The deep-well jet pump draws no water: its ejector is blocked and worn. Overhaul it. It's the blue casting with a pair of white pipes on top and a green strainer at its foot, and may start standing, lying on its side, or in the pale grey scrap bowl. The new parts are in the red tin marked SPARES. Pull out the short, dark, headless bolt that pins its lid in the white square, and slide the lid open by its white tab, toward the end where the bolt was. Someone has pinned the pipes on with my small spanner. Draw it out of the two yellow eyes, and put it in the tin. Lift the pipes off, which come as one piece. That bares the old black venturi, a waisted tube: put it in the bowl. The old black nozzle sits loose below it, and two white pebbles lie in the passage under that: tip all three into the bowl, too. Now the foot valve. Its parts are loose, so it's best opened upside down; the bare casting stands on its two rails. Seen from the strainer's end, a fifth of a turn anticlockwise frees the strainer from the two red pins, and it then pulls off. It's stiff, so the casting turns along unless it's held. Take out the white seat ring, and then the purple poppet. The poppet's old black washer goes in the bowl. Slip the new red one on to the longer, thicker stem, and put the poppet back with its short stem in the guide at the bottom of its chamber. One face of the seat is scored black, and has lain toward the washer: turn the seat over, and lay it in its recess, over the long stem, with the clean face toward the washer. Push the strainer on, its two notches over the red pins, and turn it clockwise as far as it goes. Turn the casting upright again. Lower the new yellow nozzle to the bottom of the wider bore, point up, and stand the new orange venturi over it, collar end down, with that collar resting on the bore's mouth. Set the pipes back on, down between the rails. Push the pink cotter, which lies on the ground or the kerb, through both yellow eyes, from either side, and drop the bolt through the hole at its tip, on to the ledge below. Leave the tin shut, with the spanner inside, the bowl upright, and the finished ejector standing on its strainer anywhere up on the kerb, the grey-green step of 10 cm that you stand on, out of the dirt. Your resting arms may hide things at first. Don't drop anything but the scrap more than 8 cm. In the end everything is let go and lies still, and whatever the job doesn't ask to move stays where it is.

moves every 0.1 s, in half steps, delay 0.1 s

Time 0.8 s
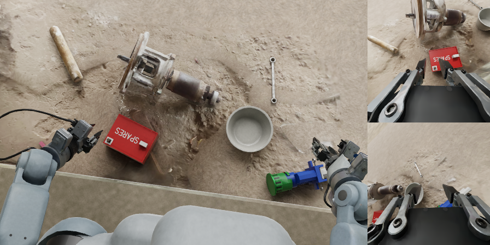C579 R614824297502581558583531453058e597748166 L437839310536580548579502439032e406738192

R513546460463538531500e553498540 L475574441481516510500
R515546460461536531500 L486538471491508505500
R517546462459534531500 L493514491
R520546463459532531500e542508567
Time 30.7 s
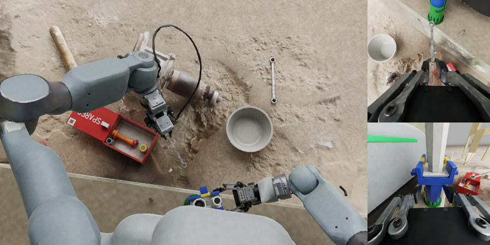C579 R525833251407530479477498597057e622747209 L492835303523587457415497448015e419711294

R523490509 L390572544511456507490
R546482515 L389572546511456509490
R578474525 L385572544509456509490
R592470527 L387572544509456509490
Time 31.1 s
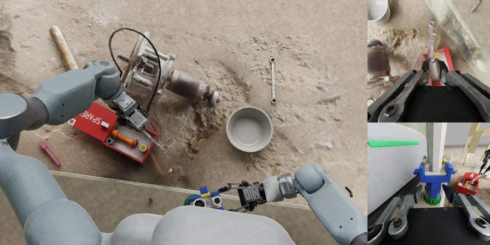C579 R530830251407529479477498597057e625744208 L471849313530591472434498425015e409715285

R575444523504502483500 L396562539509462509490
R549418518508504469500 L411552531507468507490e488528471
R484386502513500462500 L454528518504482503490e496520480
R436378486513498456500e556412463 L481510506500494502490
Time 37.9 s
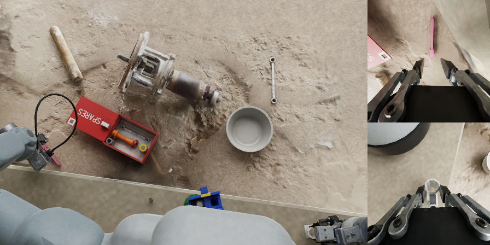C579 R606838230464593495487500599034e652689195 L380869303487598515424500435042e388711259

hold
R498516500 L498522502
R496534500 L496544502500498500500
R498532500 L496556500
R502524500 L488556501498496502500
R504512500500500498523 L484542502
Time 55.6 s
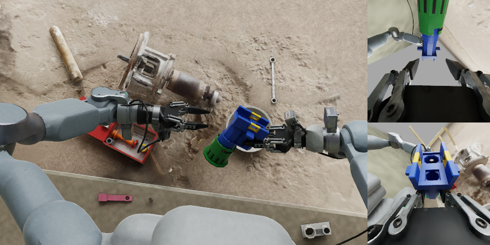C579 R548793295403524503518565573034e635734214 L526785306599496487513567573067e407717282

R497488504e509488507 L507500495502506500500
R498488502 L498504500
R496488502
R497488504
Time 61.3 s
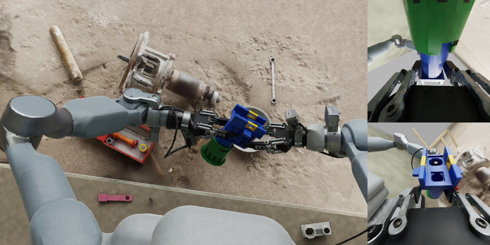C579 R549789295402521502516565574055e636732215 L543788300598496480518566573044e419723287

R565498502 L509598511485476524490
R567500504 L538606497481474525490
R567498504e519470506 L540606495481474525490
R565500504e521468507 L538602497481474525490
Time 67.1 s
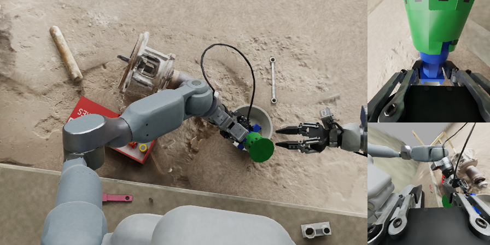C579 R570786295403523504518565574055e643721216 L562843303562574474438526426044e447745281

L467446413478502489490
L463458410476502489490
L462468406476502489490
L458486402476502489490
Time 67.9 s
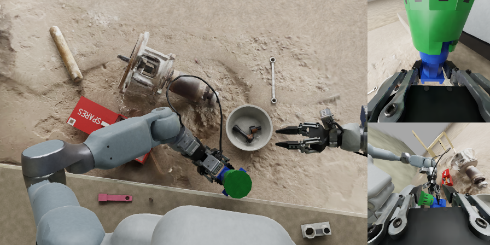C579 R570786295403523504518565574055e643721216 L546833266571551451439510422044e425747265

L453542409477500491490
L456544417479500494490
L461538426479502496490
L481520458488500497490
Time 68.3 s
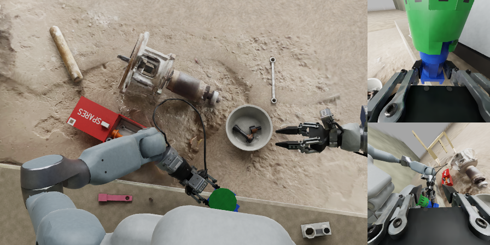C579 R570786295403523504518565574055e643721216 L537840250574538444439502421044e424751258

L492512483e504510483
L500504496e501506488
hold
L501500496
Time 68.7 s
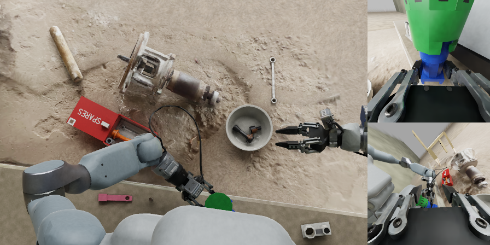C579 R570786295403523504518565574055e643721216 L536842247574536443439500421044e425752255

L500500496
L499500494
L499500494
L501506494
L501512494498500498490
L503516492
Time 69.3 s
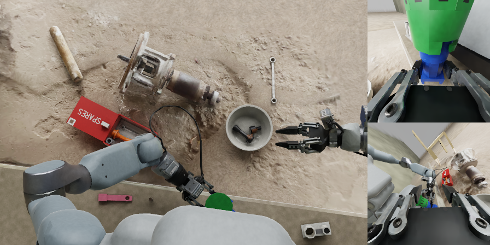C579 R570786295403523504518565574055e643721216 L536842247574535443439500421044e425752255

L501512492
L501512494
L501514494498502498490
L501514492
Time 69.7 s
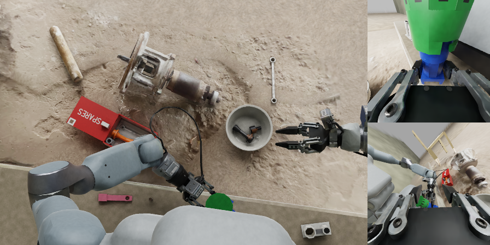C579 R570786295403523504518565574055e643721216 L537844247574535443439500421044e427753255

L497514494e510510487
L498510496e506508485
L502508498
L501510496
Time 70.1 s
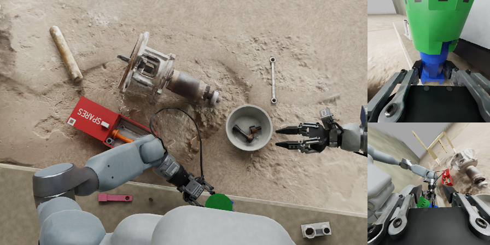C579 R570786295403523504518565574055e643721216 L537846246574534442438500421044e430755254

L498514496
L500500500500500500490
L500500500
hold
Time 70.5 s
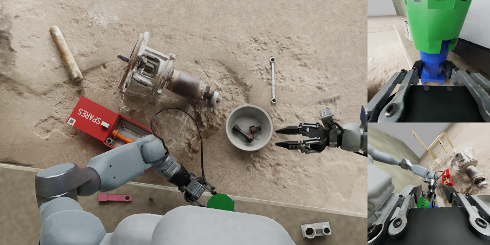C579 R570786295403523504518565574055e643721216 L538846246575533442438501421044e431756254

hold
hold
R479512480507486493540
R459522459512472486540
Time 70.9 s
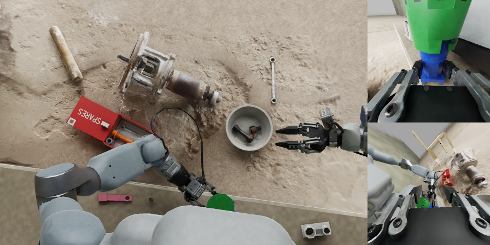C579 R570786295403523504518565574055e643721216 L538846246574533442438501421044e431756254

R432526440520456483536
R419530427526448479517
R414530424528444478507e497496541
R416526424528444478500e496494547
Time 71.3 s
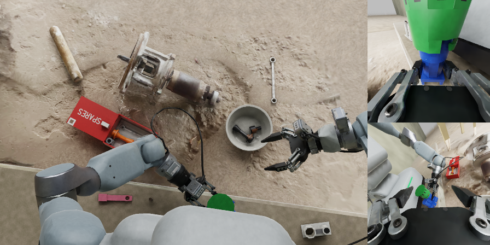C579 R558794282411540478502551586100e642722221 L538846246574533442438501421044e431756254

R427526426530444480500
R431522432532444482500
R444518440534444484500
R451512446535446488500
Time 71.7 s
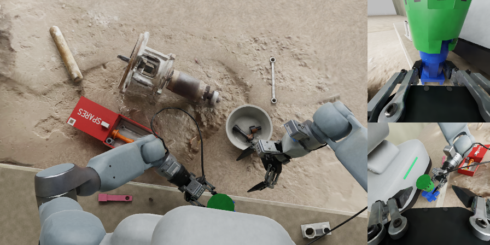C579 R545801268433561458473533590100e641722229 L538846246575533442438501421044e431756254

R464510452537448489500e495486545
R470508455539446491500e497480545
R479506456539446493500
R479504456540446495500
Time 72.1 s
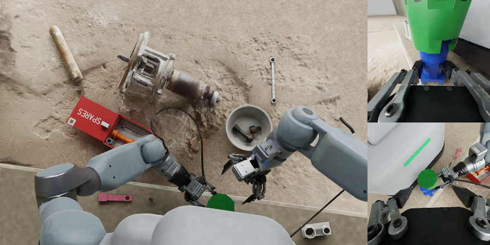C579 R539805259456578456443513581100e639721237 L538846246575533442438501421044e431756254

R481504462534454494500
R480500468528462497500e492488535
R490498481514480498500e497486525
R497496490504492500500
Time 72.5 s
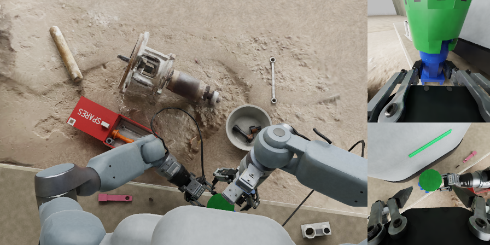C579 R536806253471588464422500563100e637720242 L538846246575533442438501421044e431756254

hold
hold
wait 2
R495522493
R490544483
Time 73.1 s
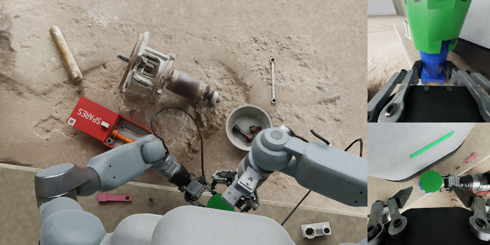C579 R536807252471589465421499561100e637720243 L538846246575533442438501421044e431756254

R487558473
R487558473
R489544479
R494532485
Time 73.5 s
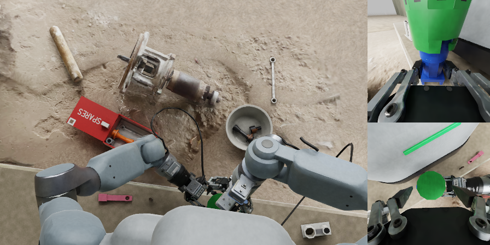C579 R533816248471589465421499561100e635724243 L538846246575533442438501421044e431756254

R497518492e499498506
R500510496e501494508
R500504502500502500460
R500502502500502500460
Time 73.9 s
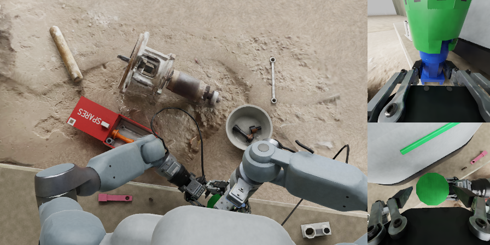C579 R532820247471589464421499561096e634724244 L538846246575533442438501421044e431756254

R500502500498502500460
R502502500498502500460
R502502500500502500460
R502502500500500500460
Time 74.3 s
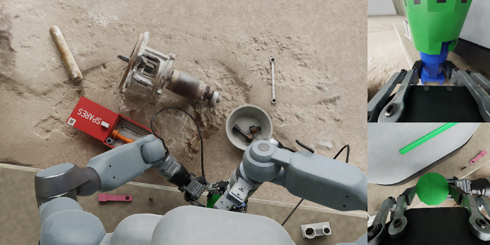C579 R532820247471589464421499562080e634724244 L538846246575533442438501421044e431756254

hold
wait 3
R502502500500486500490
R502502500500472500490
R502502500500464500490
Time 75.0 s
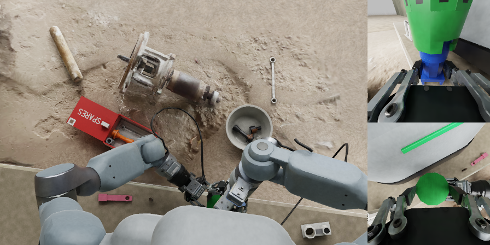C579 R532820247473589462417499556080e633725246 L538846246575533442438501421044e431756254

R502502500500462500490
R502502502500462500490
R502502502500462500490e463486563
R502502502500460500490e462478569
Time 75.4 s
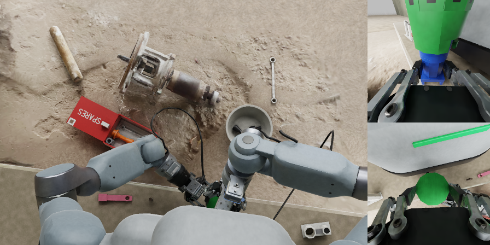C579 R533820246484588456405499531080e626726254 L538846246575533442438501421044e431756254

R502502502502460500490
R502502502502462500490
R502502502500462500490e453476560
R500502502500460500490e448468569
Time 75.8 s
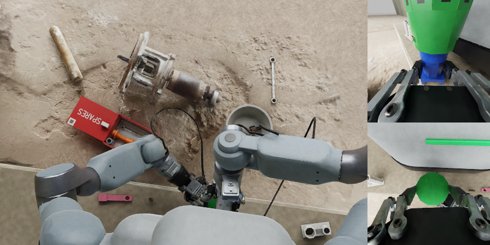C579 R533820246497589454400499503080e619723266 L538846246575533442438501421044e431756254

R502502502500460500490
R500502502500462500490
R500502502502464500490e448470551
R498502502502470500490e450460552
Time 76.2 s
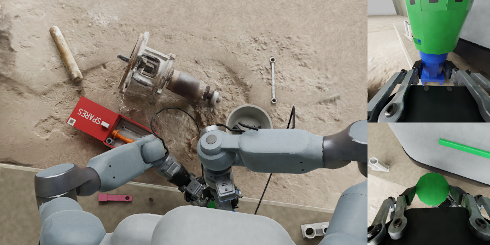C579 R534820246511588455403499475080e609719276 L538846246575533442438501421044e431756254

R498502502500476500490
R498502502500480502490
R498502502500480502490e463472531
R498502500500480502490e456466536
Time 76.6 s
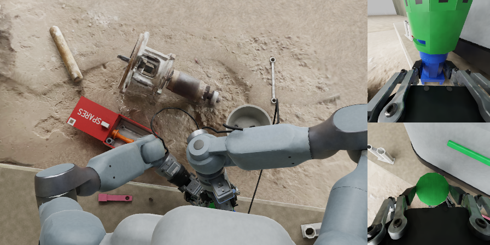C579 R535820246518588457408499460080e602715283 L538846246575533442438501421044e431756254

R498500502500480500490
R496500500500488500490
hold
hold
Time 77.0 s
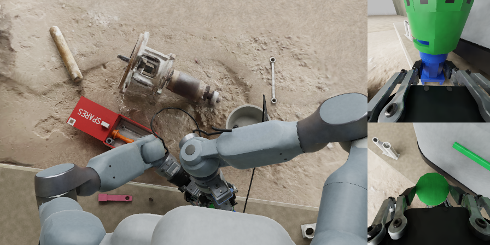C579 R535820246523588460414499449080e595710288 L538846246575533442438501421044e431756254

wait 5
R496494500
R496488500
R496488500
R496486499499498504490e495474511
R496484499497498504490e497470512
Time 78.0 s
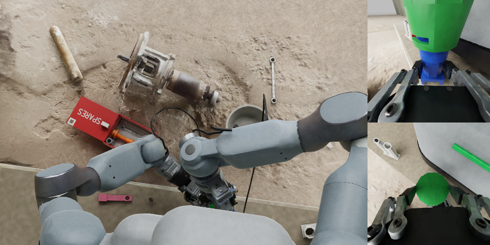C579 R535819247523589460414499449080e595709288 L538846246575533442438501421044e431756254

R496484499495498505490
R496486499495498505490
R496484497497498504490
R494486497497498504490
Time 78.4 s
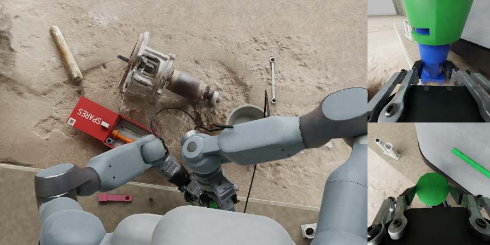C579 R535816247522588458415496447080e595705289 L538846246575533442438501421044e431756254

R494484497495498505490e501482506
R494482497495498505490e501480506
R494486497
R493486495499498504490
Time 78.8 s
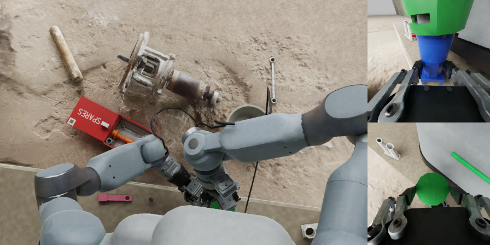C579 R535814247521587456416493446080e596702290 L538846246574533442438501421044e431756254

R493482495497498504490
R493484495497498504490
R494492497
R496496497
